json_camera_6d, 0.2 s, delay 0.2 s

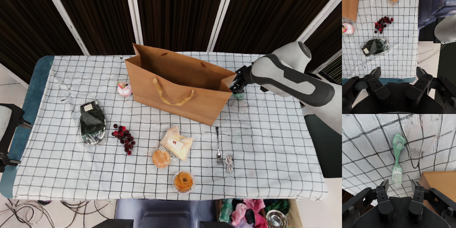R 277 -136 889, -49 23 84, -32 85 -41, 54. L -383 76 483, -3 37 93, -4 93 -37, 85. Camera 840, 3 -37 -93
{"right": {"position": [0.277, -0.136, 0.889], "rotation": [0.811, 0.476, 0.340, -0.325, 0.850, -0.414], "gripper": 0.054}, "left": {"position": [-0.383, 0.076, 0.483], "rotation": [0.999, 0.048, 0.017, -0.038, 0.928, -0.372], "gripper": 0.085}}

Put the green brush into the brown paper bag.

{"right": {"position": [0.269, -0.136, 0.910], "rotation": [0.787, 0.505, 0.355, -0.356, 0.841, -0.408], "gripper": 0.054}, "left": {"position": [-0.383, 0.076, 0.483], "rotation": [0.999, 0.048, 0.016, -0.039, 0.928, -0.372], "gripper": 0.085}}
